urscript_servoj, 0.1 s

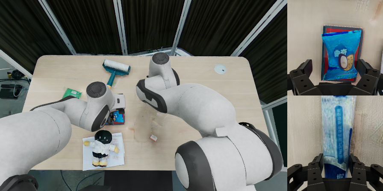R joints 8 41 9 -100 -9 141 63, 639 -68 35, 1 0 -100, -100 -6 -1, 41. L joints -2 15 -8 -141 8 156 18, 473 159 60, 1 1 -100, -98 -18 -1, 76. Camera 253 -22 905, 37 2 -93, 7 -100 1
servoj([0.1483, 0.7121, 0.1492, -1.7503, -0.1657, 2.4668, 1.1046]) # right
rq_move(133) # right
servoj([-0.0293, 0.2656, -0.1426, -2.4622, 0.1311, 2.7281, 0.3107]) # left
rq_move(28) # left

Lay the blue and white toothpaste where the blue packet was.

servoj([0.0814, 0.6011, 0.1972, -1.8729, -0.1771, 2.4549, 0.9086]) # right
rq_move(253) # right
servoj([0.0194, 0.0941, -0.1611, -2.4791, 0.0297, 2.5706, 0.4279]) # left
rq_move(26) # left
